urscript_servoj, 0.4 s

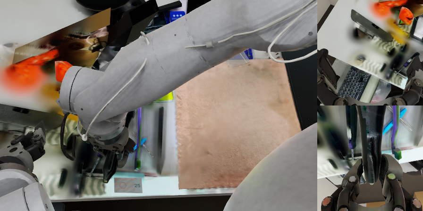R joints 7 -109 -48 -52 155 49 -28, 397 87 56, -1 -1 -100, -74 -67 1, 30. L joints 89 -85 -94 -126 79 -8 -63, 459 251 222, 81 -11 -57, -14 -99 -1, 121. Camera 74 194 842, 41 -28 -87, -57 -82 0
servoj([0.1201, -1.9028, -0.8321, -0.9106, 2.7059, 0.8622, -0.4878]) # right
rq_move(193) # right
servoj([1.5577, -1.4825, -1.6425, -2.2055, 1.3735, -0.1329, -1.0985]) # left
rq_move(0) # left

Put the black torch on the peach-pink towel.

servoj([0.1711, -1.8837, -0.8010, -0.9576, 2.7323, 0.8676, -0.5111]) # right
rq_move(255) # right
